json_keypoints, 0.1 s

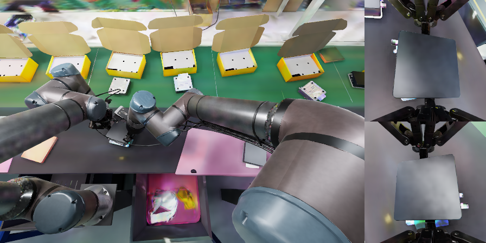R 290 245 55, -9 39 -92, 87 -41 -26, 0. L 331 364 54, -36 -17 -92, -87 41 27, 1. Camera 72 5 750, 39 0 -92, 0 -100 0
{"right": {"points": [300.8, 198.8, 165.2, 280.9, 249.4, 57.8, 298.8, 240.9, 52.4]}, "left": {"points": [374.1, 384.2, 164.0, 322.0, 368.2, 56.6, 339.9, 359.8, 51.1]}}

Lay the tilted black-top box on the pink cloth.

{"right": {"points": [302.8, 204.7, 168.6, 283.1, 255.0, 61.0, 300.5, 246.6, 55.8]}, "left": {"points": [371.4, 379.6, 169.1, 319.6, 363.4, 61.6, 337.0, 355.3, 56.3]}}
